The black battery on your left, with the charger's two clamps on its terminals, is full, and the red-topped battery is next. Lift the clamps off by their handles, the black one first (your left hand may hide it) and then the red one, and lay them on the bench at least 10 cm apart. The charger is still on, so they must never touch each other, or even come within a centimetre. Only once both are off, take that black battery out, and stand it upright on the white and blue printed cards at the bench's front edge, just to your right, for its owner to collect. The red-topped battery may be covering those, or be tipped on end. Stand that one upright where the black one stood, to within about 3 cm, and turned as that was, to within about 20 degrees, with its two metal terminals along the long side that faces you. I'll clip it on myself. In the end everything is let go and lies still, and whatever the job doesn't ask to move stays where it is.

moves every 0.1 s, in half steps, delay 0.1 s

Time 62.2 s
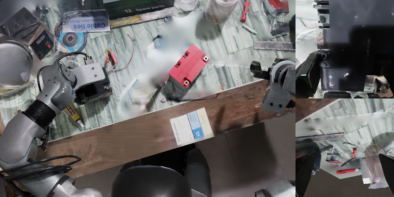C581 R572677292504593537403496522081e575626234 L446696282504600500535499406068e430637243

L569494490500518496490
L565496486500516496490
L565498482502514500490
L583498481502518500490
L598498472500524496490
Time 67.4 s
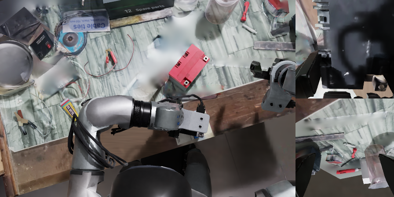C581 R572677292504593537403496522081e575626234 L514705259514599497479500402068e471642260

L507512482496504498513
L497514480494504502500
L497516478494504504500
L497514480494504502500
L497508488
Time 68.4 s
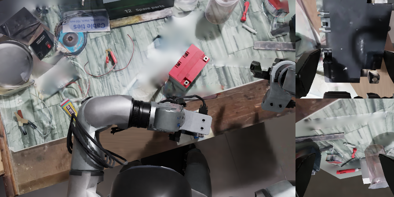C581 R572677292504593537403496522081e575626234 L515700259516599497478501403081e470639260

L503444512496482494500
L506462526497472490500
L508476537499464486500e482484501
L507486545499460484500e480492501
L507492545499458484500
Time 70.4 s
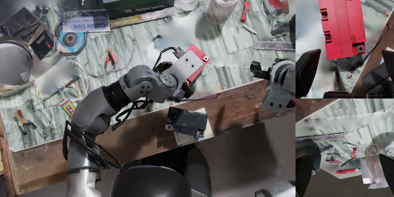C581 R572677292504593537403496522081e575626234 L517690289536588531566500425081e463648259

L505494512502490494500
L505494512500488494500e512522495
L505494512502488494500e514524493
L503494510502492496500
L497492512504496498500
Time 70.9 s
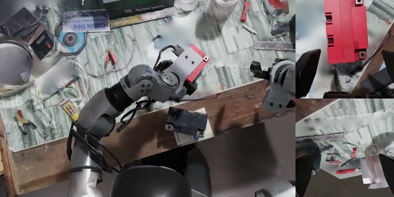C581 R572677292504593537403496522081e575626234 L518689292536586536572499431081e465651258

L504496502
L504496500
L504496500
L504496498
L504496500
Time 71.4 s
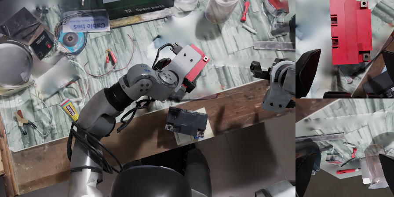C581 R572677292504593537403496522081e575626234 L517689293535586537573500432081e465652258

L504496500
L502496500
hold
hold
L506512504500496500500
L510524507500494500500
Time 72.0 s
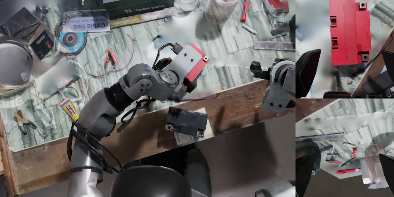C581 R572677292504593537403496522081e575626234 L518689293536586537573500431081e466652258

L513542517500490500500
L515556519500492502500
L515562525500494502500
L514564529
L510560529
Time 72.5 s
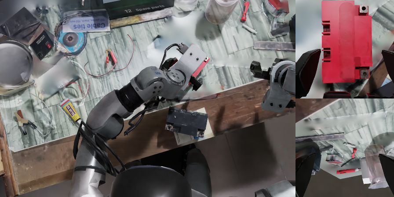C581 R572677292504593537403496522081e575626234 L524696297537584539575498434081e471653257

L499570518498498508500
L488574503491498510500
L479580491487498511500
L500500500500500500500
L500500500500500500500
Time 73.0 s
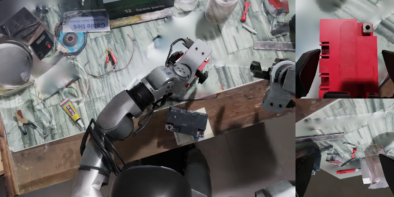C581 R572677292504593537403496522081e575626234 L527701302537583542576500435081e476652256

L506480496
L503512484494502500500
L500506492
L500504496
L498506498
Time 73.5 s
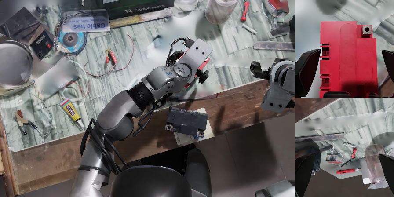C581 R572677292504593537403496522081e575626234 L528699302538582543575500434081e476652257

L498506498
L498504498
hold
hold
hold
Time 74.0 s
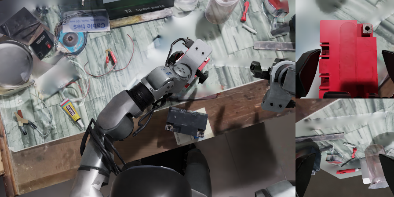C581 R572677292504593537403496522081e575626234 L527699302538582543575500434081e476652256

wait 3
L498502502
L496502502500500502500
L494506502498500502500
L492508502498498504500
L494510502
L496510502498498504500
L496510502
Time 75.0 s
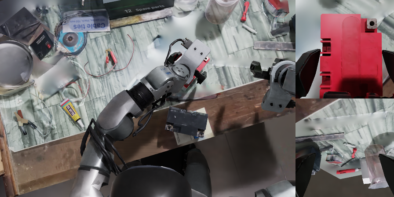C581 R572677292504593537403496522081e575626234 L526701302536584541576499435081e477652256

L496510502
L498508504
L496512502500498502500
L496510502
L498512500
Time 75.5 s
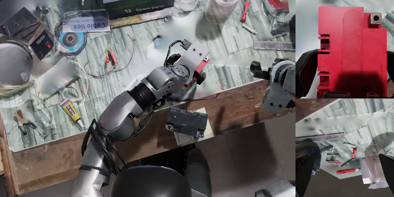C581 R572677292504593537403496522081e575626234 L526704301535585540577498436081e477652256

L498512500500500502500
L498514500
L498508502
L498508502500500502500
L498510502
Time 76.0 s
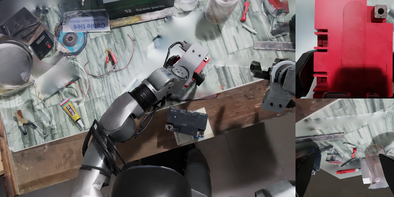C581 R572677292504593537403496522081e575626234 L525706301535585539577498436081e478653256

L498508502
L498502504
hold
hold
L498500504
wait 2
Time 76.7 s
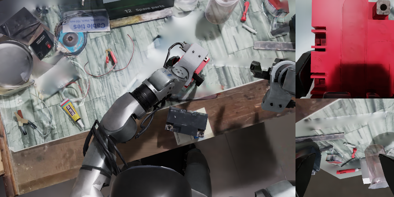C581 R572677292504593537403496522081e575626234 L525707300534586538577498436081e478653255

hold
hold
hold
L502500500500498502460
L502500500500498502460
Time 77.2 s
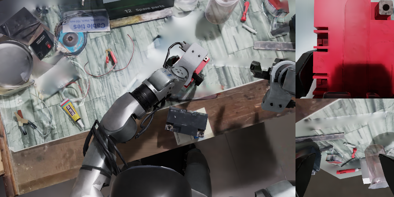C581 R572677292504593537403496522081e575626234 L525707301534586539577499436075e478653255

L500498500500500500460
L502498498500500498460
L502498498500500500460
L502488500
L500476500
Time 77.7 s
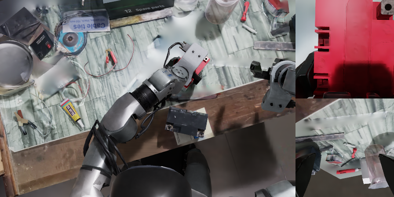C581 R572677292504593537403496522081e575626234 L525707301533586539577500436069e478653255

L502464500
L504450504
L510444509504500494490
L517436515508500492490
L525440520511502489490
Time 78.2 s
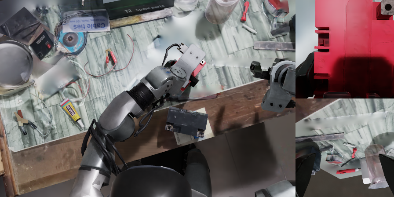C581 R572677292504593537403496522081e575626234 L521706298528590535577500437069e477652256

L527448520511502489490
L523460517509502488490
L519464517511500491490
L519462519511500491490
L521462519511500491490
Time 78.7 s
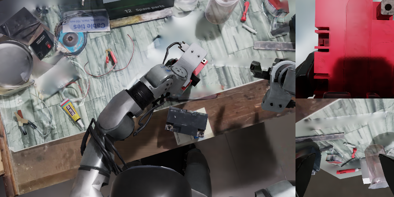C581 R572677292504593537403496522081e575626234 L522703298529589535577500436069e477651257

L517468517509498490490
L511480513506498492490
L506492504
hold
hold
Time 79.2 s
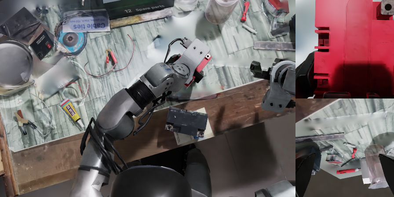C581 R572677292504593537403496522081e575626234 L525699300533586538577499436069e476650257

hold
L480492499
L462486498500502502490
L436482496
L429484488498504502490
L451488483
L453488483498506500490
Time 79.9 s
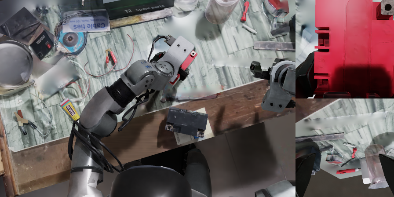C581 R572677292504593537403496522081e575626234 L514696302531586540578501437069e467651258

L449486485498508496490
L437488486500506500490
L424494491
L429496488498504500490
L429494486498506498490
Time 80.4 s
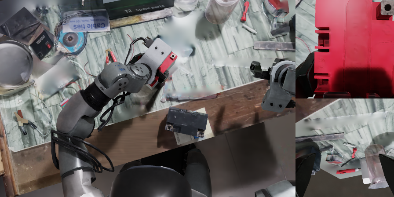C581 R572677292504593537403496522081e575626234 L498694299531586540576503435069e452651256

L422496489
L418496493502504500490
L418496495
L418494497502504500490
L420494497
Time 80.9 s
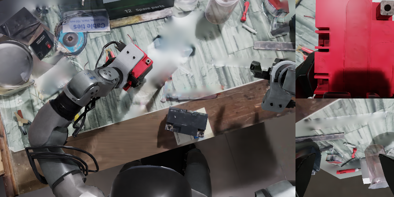C581 R572677292504593537403496522081e575626234 L481693297533587538573502432069e438648249

L416498497
L412500499502500500490
L410500499
L412498499504502502490
L410500501
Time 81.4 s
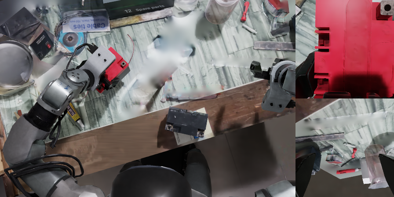C581 R572677292504593537403496522081e575626234 L464692295535586537571502430069e429643241

L406504498
L408506501502498502490
L404510498
L402512498504498504490
L414512497
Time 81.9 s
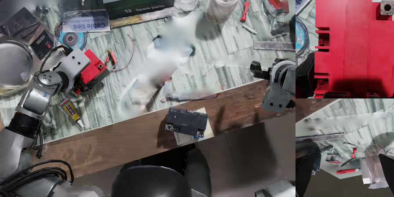C581 R572677292504593537403496522081e575626234 L449693294537585537568502427069e425641235

L410516497502498504490
L404520498
L416516497502496504490
L418522495500492506490
L426522492500494504490
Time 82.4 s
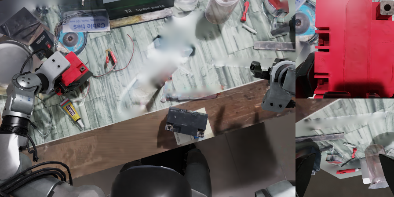C581 R572677292504593537403496522081e575626234 L435696294537585537566504425069e424642233

L440520494500494504490
L442522495498492504490
L444524495498490506490
L452522493498490504490
L456518493498490504490
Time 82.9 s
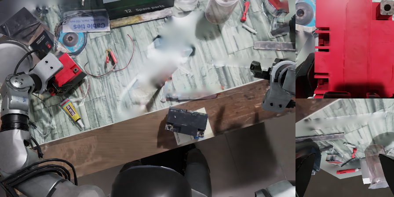C581 R572677292504593537403496522081e575626234 L430701295539585537564504423069e426646236

L458518492498490504490
L460520492496490506490
L460514492498490506490
L463510490498488506490
L463508490498488504490
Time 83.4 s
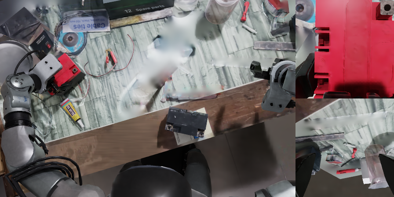C581 R572677292504593537403496522081e575626234 L428704296538585537564504423069e428649238

L463510490498490504490
L461514490496490504490
L461510490496490504490
L465506490498488504490
L467502488498488504490
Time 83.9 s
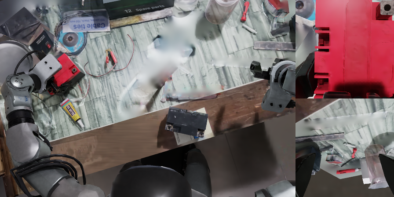C581 R572677292504593537403496522081e575626234 L427706296539584537564504423069e430651240

L467502486498488504490
L467502486496488504490
L467502486496488504490
L473502490496490502490
L482502493498494502490
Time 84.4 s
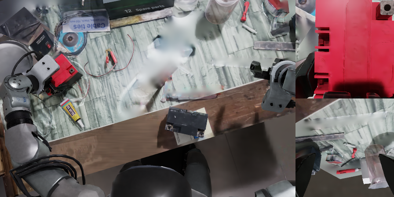C581 R572677292504593537403496522081e575626234 L424706296537585537566505425069e429651239

L492502496
hold
hold
hold
hold
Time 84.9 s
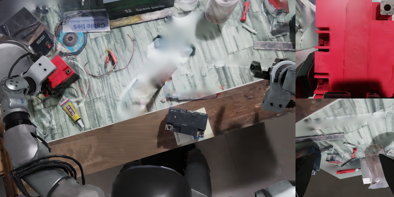C581 R572677292504593537403496522081e575626234 L422706295535586538567505426069e429651239

hold
L500504500
L500506500
L502508500
L500510500
L500510500
L500512500
